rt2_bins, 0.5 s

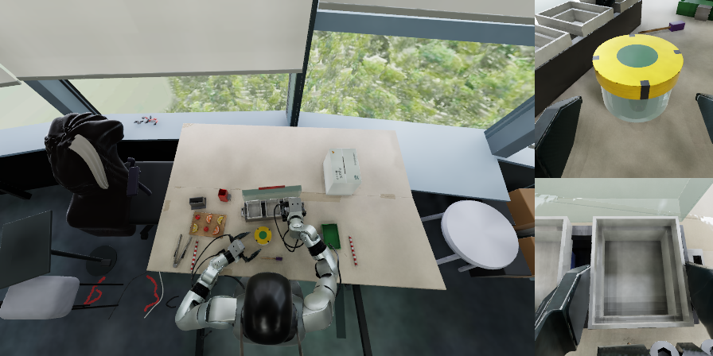R 391 -88 56, 75 8 -66, 11 -99 1, 65. L 238 73 48, 57 -78 -25, -80 -60 1, 81. Camera 62 0 1050, 43 2 -90, 3 -100 -1

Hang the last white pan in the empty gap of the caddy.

0 128 128 128 128 128 127 6 128 128 128 128 128 128 1
